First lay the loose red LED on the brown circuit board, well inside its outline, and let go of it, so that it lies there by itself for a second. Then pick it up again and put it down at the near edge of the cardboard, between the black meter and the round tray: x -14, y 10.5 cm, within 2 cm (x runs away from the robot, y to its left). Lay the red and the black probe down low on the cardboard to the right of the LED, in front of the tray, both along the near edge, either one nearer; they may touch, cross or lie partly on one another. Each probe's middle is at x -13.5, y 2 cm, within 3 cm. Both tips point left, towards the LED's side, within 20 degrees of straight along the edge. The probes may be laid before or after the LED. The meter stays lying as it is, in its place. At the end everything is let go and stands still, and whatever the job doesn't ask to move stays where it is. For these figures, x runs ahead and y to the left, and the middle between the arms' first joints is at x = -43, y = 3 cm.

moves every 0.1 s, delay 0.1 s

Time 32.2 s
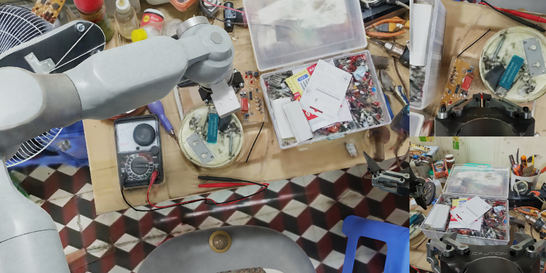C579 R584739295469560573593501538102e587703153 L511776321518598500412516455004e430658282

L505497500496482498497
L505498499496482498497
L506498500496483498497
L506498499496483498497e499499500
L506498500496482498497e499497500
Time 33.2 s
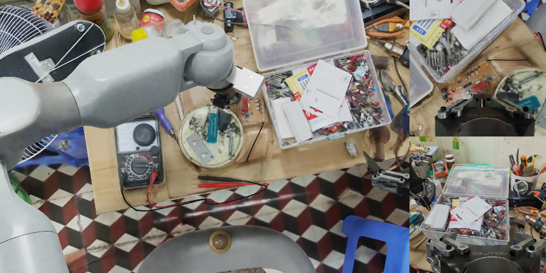C579 R584739295469560573593501538102e587703153 L518776320525597499458510410004e428665281

L505499499496484498497
L506500498496483498497
L507500498496482498497
L508499497496483498497e500498501
L508499497496483497497e501494502
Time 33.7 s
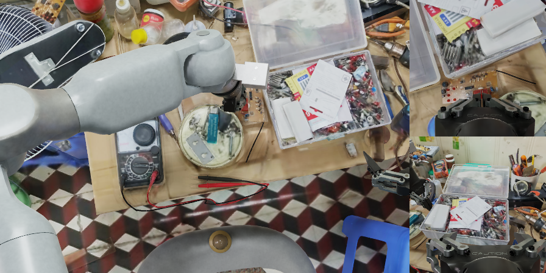C579 R584739295469560573593501538102e587703153 L522776319529596501494503400004e427667280

L504499499497487499497
L503501496497490499497
L502500498499495499497
L501498499e502492503
L501498500e502494502
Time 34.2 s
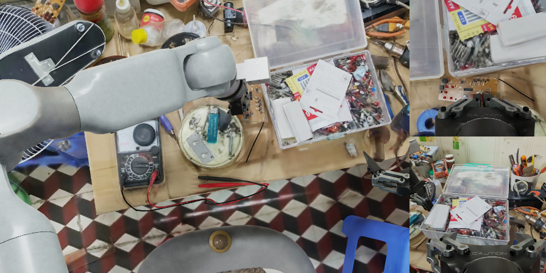C579 R584739295469560573593501538102e587703153 L523777319530595503509500400004e428665280

L501498500
L502498499
L502498500
L502498499
L501498499
L501498500
L501498500
L501498500
L501498500
L501498500
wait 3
L505505502
L508511505
L506513504e517495508
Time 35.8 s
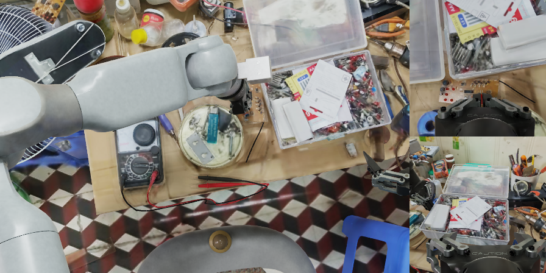C579 R584739295469560573593501538102e587703153 L525778320531595503509500400004e430663282

L502513503e516489508
L498508505
L498506502
L499503502e506493503
L500502500e506492503
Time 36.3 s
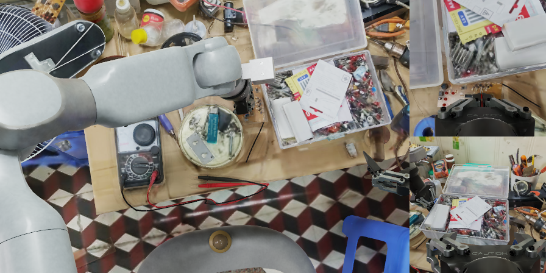C579 R584739295469560573593501538102e587703153 L526782320531595502509499400004e435662284

L498501502501500501514
L499501501500500501512
L499501500500500500508
hold
L498501501
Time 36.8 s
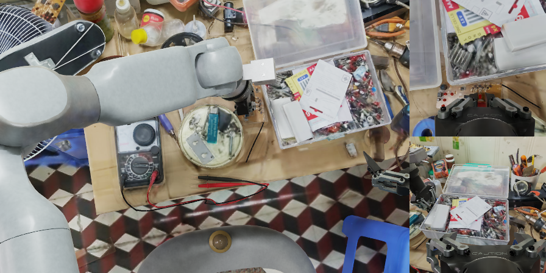C579 R584739295469560573593501538102e587703153 L526782320531595503509500400014e436660284

hold
hold
L499495500
L498490500
L496485501e501478503
L494485500e502474503
